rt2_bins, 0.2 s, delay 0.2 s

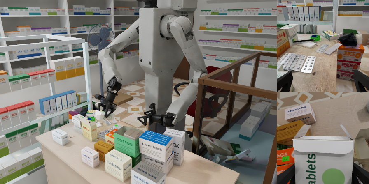R 581 177 208, 57 23 -79, 17 -97 -16, 71. L 302 206 137, 43 -90 -8, -90 -43 0, 88. Base. Head 0 66. Camera 1055 1336 813, -51 -79 -34, -84 54 0

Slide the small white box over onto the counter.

0 121 110 135 139 117 153 63 128 128 128 128 128 128 1 128 128 128 128 128
